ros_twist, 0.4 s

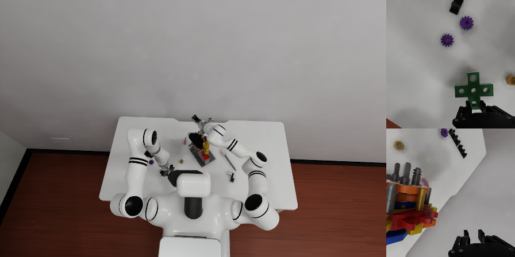R 543 15 262, 65 33 -69, 42 59 69, 23. L 288 168 57, 3 -4 -100, 59 -81 5, 23. Camera -157 -18 1373, 50 3 -87, 4 -100 -2

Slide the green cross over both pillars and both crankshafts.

right_twist: {linear: {x: 0.000, y: 0.000, z: 0.000}, angular: {x: 0.00, y: 0.00, z: 0.00}}
right_gripper: {position: 0.023}
left_twist: {linear: {x: 0.028, y: -0.056, z: 0.054}, angular: {x: -0.59, y: -0.40, z: -0.03}}
left_gripper: {position: 0.000}
